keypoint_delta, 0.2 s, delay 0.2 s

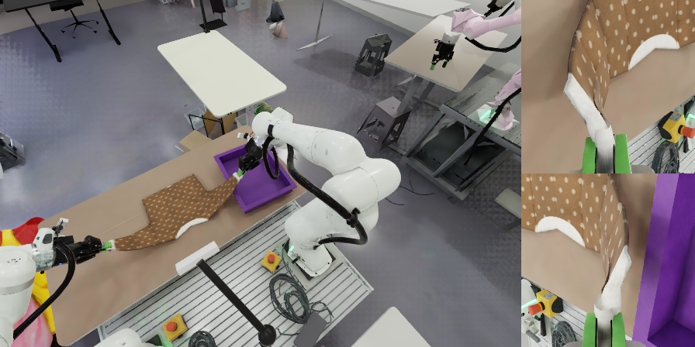R -93 901 635, -57 72 -40, 60 69 41, 11. L -583 905 299, 57 72 40, 59 -69 41, 12. Camera 1081, 0 82 58, 100 0 0

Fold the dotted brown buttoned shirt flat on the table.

R499531464516521511504503503 L533532488485518489497500497
